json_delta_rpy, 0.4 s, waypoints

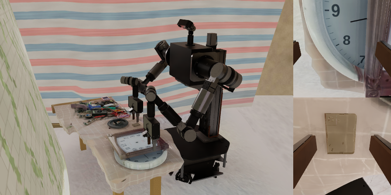R 413 -22 47, 1 0 -100, 21 -98 0, 51. L 476 479 113, -2 2 -100, 0 -100 -2, 74. Camera 938 1682 869, -32 -88 -34, -94 34 0

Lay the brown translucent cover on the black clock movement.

{"right": {"position": {"x": -4.4, "y": 3.0, "z": 0.2}, "rotation": {"roll": -0.2, "pitch": 0.5, "yaw": 0.3}}}
